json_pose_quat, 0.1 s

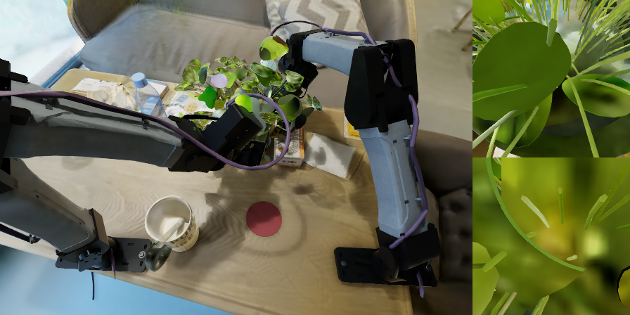R 358 -52 62, -45 59 -67, 83 56 -6, 94. L 272 18 82, 69 -22 -69, -33 -95 -2, 93. Camera -81 2 555, 54 3 -84, 4 -100 -1
{"right": {"position": [0.358, -0.052, 0.062], "rotation": [0.369, -0.441, -0.802, -0.164], "gripper": 0.094}, "left": {"position": [0.272, 0.018, 0.082], "rotation": [0.056, 0.905, -0.155, 0.391], "gripper": 0.093}}

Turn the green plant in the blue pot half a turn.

{"right": {"position": [0.339, -0.043, 0.084], "rotation": [0.368, -0.488, -0.765, -0.203]}, "left": {"position": [0.286, 0.010, 0.101], "rotation": [0.115, 0.878, -0.209, 0.416], "gripper": 0.094}}
